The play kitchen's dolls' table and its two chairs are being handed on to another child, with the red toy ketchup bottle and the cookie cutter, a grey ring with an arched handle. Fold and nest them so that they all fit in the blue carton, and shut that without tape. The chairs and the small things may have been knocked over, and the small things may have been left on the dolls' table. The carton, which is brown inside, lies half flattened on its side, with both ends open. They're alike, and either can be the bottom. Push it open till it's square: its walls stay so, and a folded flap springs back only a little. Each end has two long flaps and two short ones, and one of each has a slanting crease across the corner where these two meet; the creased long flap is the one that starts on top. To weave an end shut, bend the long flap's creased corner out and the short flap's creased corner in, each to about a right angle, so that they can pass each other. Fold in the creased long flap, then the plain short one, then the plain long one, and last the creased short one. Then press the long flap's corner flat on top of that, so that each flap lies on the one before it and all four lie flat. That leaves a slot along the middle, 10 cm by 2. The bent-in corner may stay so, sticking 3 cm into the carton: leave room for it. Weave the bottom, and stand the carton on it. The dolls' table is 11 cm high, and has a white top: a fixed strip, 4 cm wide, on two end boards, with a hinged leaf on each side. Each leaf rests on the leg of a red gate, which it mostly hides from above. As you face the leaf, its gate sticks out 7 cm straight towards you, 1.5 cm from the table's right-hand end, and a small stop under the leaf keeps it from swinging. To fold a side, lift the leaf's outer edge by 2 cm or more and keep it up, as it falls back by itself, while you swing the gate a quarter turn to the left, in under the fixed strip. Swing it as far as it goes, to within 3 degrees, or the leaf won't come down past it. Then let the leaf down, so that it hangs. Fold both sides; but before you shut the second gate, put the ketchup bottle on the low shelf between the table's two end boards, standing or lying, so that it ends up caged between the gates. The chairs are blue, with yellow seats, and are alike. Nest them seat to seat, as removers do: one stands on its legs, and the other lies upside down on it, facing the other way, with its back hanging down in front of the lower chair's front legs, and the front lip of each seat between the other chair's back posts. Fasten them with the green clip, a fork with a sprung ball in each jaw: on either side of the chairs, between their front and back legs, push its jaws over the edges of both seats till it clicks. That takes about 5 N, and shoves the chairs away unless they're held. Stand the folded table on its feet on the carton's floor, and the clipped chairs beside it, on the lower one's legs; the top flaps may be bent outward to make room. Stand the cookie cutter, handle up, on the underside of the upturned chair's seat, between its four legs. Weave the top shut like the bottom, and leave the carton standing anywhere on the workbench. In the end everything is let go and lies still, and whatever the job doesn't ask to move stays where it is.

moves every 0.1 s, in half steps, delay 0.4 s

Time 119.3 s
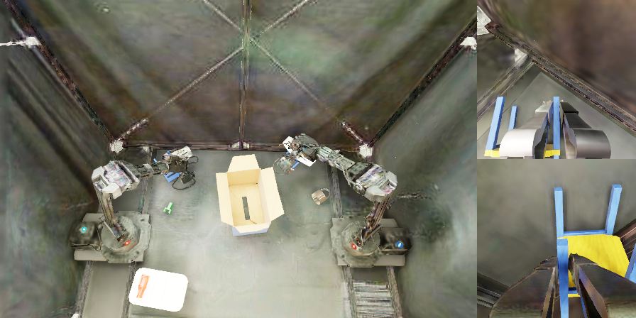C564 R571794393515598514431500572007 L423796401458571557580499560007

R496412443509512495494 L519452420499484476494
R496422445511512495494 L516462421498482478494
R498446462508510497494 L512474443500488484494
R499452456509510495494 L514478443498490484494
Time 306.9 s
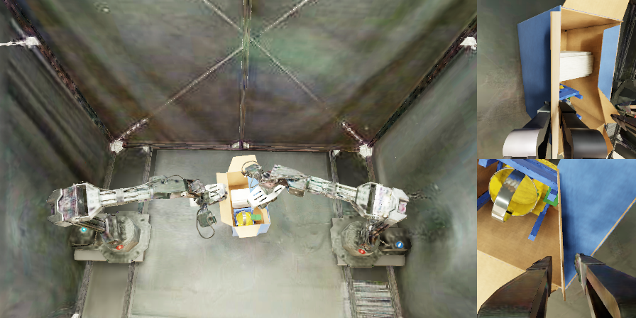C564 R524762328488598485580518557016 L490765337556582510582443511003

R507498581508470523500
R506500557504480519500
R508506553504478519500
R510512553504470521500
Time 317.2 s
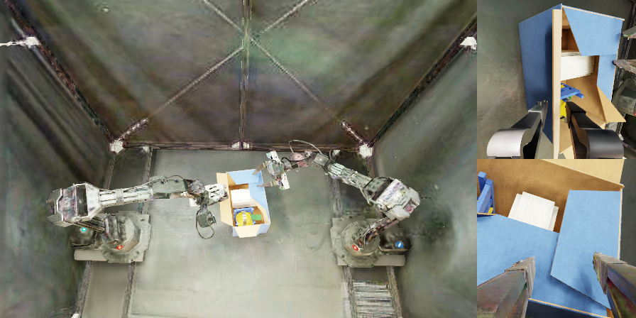C564 R521765355418556485466475591043 L489765336555583510582444511021

R535528478487518491500 L457476506
R519546476487518491500 L445492506
R510538481491514493500 L451502507
R496532481492510495500 L469526507498498504500
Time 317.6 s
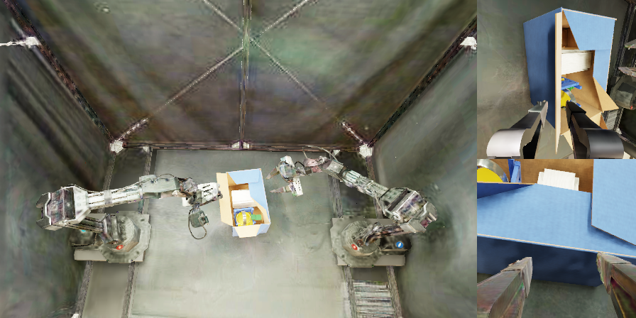C564 R533766349421560487475487596046 L484758334556583509582444510021

R487526489494510497500 L483544504
R485528488492510497500 L489550507
R490518495496508500500 L491534507
R490506501 L499530506498496504500
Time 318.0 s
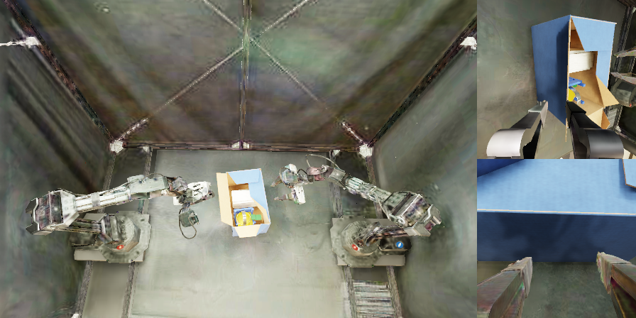C564 R536773345424563489483496598046 L477756334556582510582443509021

R487500505 L504528504
R485498506 L506528505
R485496508 L506524505
R485492510 L504524502498498504500
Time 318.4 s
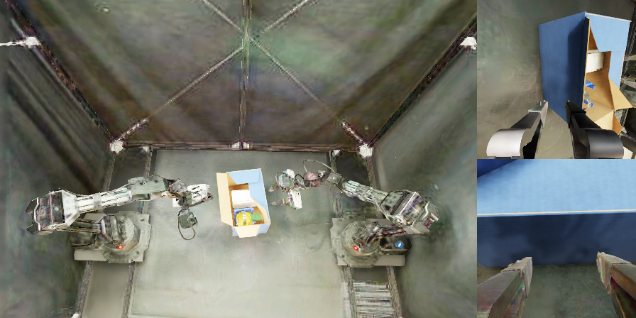C564 R534777342424564490487500599046 L476762334555583509583444510021

R483490510 L504524500
R483490512 L504520498
R483490512 L504518498
R489490513 L500516500
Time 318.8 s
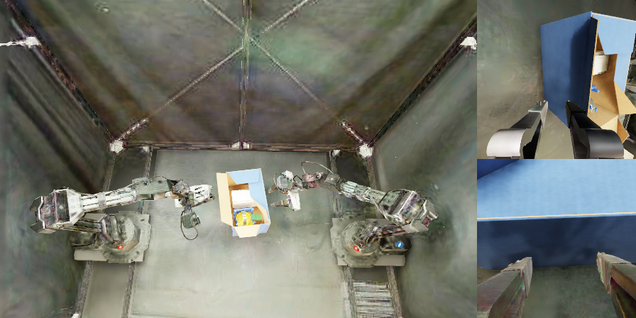C564 R533779341425565490487501599046 L477766335554584509583445510021

R491488513 L500510502
R493488513 L498508502
R493488513 L498506500
R491488513 L496504502
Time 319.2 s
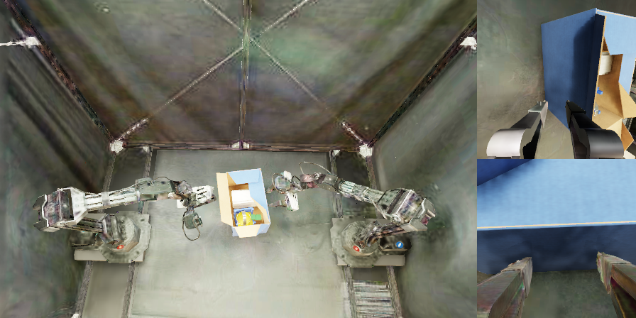C564 R532779340425565490487501599046 L478768335553584509584446510021

R495492512 L498504500
R497494508 L496506502
R500498504 L498502500
hold
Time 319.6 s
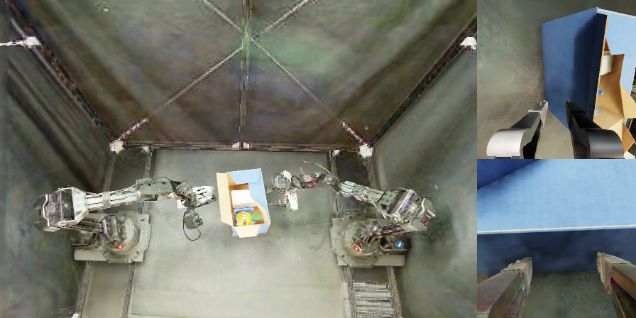C564 R531778341424565490487500599046 L479769335553584509584446510021

hold
hold
L518484504500500502478
L534468504500500502478
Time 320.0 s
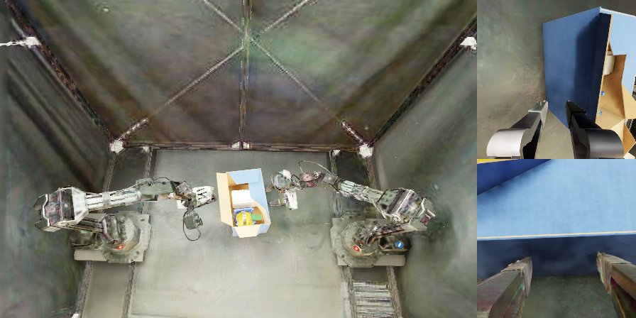C564 R530778341424564490487500599046 L478769335553584508584446511021

L550456507502500500491
L554454504
L560462504
L562466507
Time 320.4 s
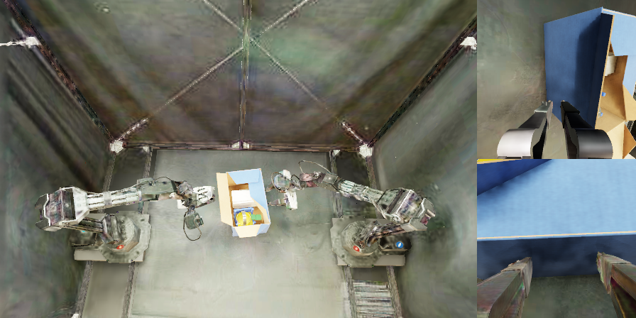C564 R530778341424564491487500599046 L479769335552585508584448512005

L566482507
L566494507
L546494505
L542496504
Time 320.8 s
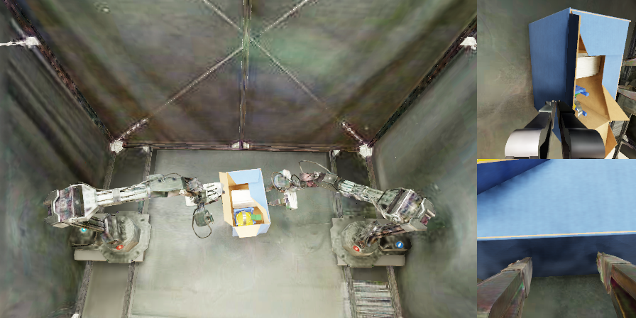C564 R530778342424564491488500599046 L488763336551586509585449512000

L544498505
L538496504
L532494503501502494500
L528498505
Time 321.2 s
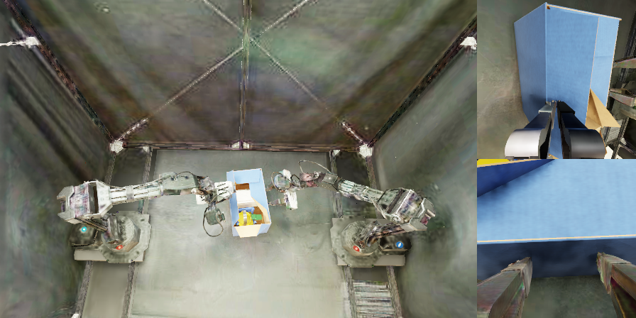C564 R530778342424564491488500599046 L496764338550586508585449512000

L526500503
L522498502
L516500502
L514504499
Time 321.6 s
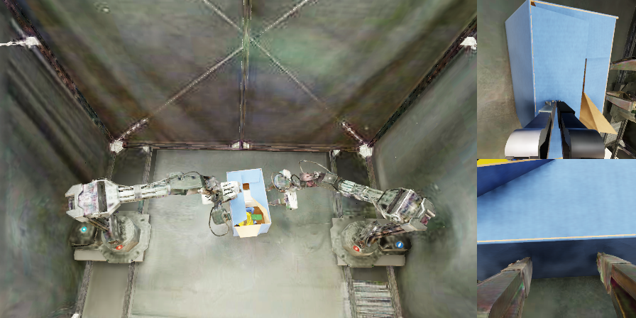C564 R530778342424564491488500599046 L501766338551586508585449512000

L512508501
L512510499
L506510499
L504506496
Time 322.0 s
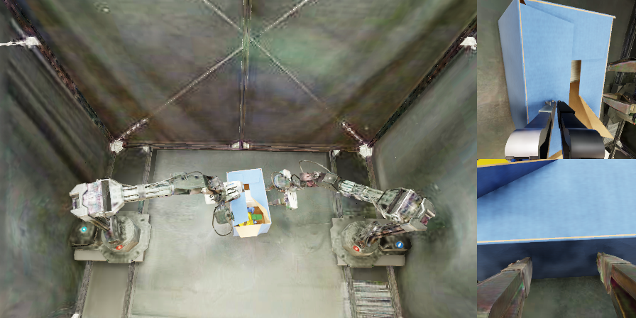C564 R530778342424564491488500599046 L504767339552585508584448513000

L500508496
L500506498
L500506496
L500506498
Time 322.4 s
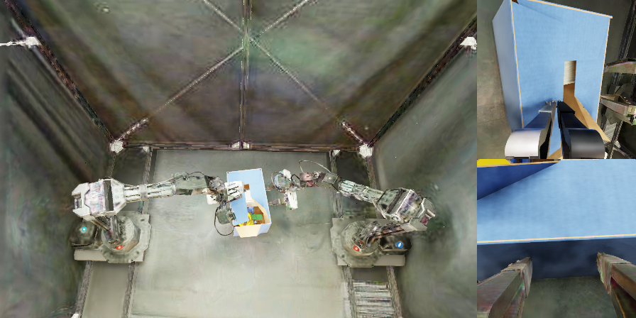C564 R530778342424564491488500599046 L505767339553584509583446513000

L500506498
L498506498
L500506496
L500506496
L500506496
L498506496
L500506498
L498506496
L498508498
L498506496
L500506498
L498508498
L498506496
L498506498
L500506498
L498508496
L498506496
L498506498
L500506498
R524486503498500498460 L492488497498502502500
R548472507498500500460 L484470496494502501500
R541444508500500500468 L480474500484502498500
R528432503500502500488 L481476510479500492500
R511420495 L484478516477496488500
R504442498 L487480513485496490500
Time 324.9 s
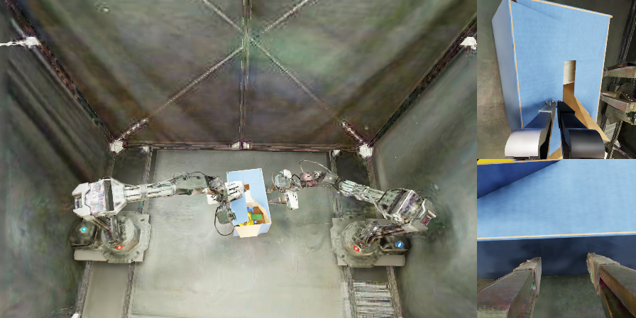C564 R532776342424564490487500599022 L505767339552585508584447513000

R500440498504496498500 L489482509485496488500
R498430496 L487484507481498486500
R499416494 L483484512480494482500
R487442466515492494500 L480484516478490478500
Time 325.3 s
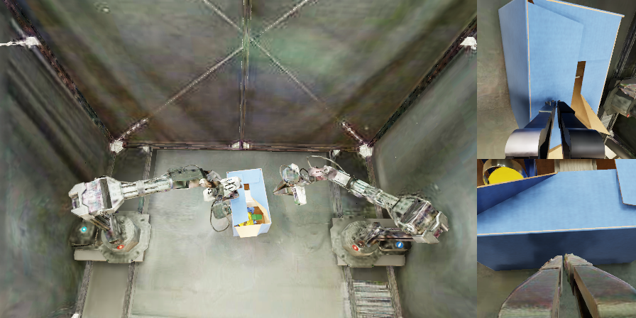C564 R536765342424564490488500599000 L502767339554584497583447519000

R476470441528486487500 L480484516477488473500
R474488443525486489500 L485486512482490478500
R472492445527486489500 L491494509489494487500
R472496443530488485500 L496504502495498491500
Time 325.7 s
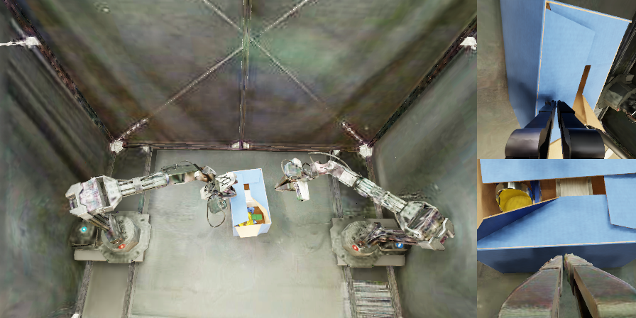C564 R536754342425565491488499599000 L500767340560579489579444526000

R475494451525488489500 L498502500
R472494445529486489500 L498512500
R470494445532488487500 L496522500
R471496451525486491500 L496524500
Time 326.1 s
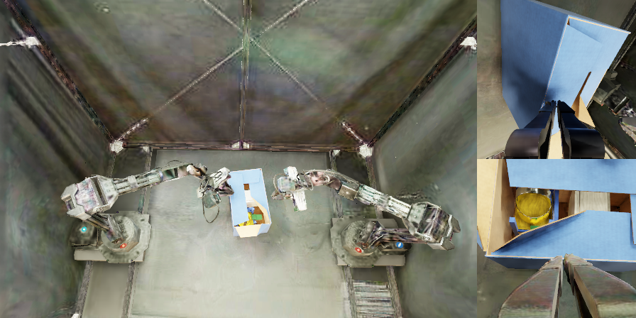C564 R532752332432573495479487597000 L498767342568571484571440535000

R471496447527484489500 L494520499
R469500448532488485500 L494518499
R473498449525488489500 L492520501
R472496445527486489500 L492520499
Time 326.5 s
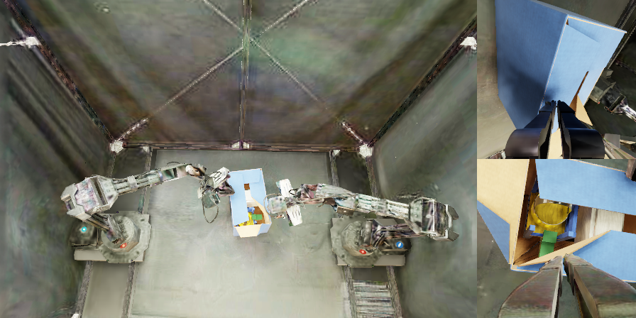C564 R527751321438579502470474592000 L498767342571569485569437536000

R467496446530486487500 L492520499
R471496451525488491500 L492520499
R472496445525486489500 L492520499
R468494442530486487500 L492520499
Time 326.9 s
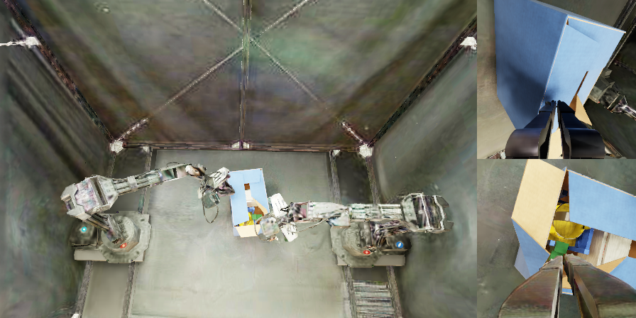C564 R523752311444583509461464585000 L499767342571568485568436536000

R473496451525488491500 L492520499
R478520457519490494500 L492520499
R479546468517494494500 L492520499
R482542478512496497500 L492520499
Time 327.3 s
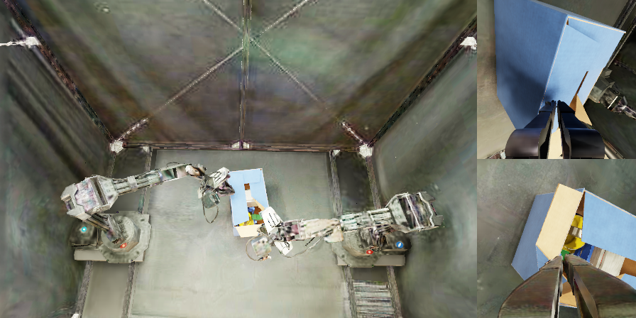C564 R518752302451585518451456575000 L499767342571568485568436536000

R488544483508496501500 L492520499
R494552495 L492520499
R495538524 L492520501
R495510546 L492520501
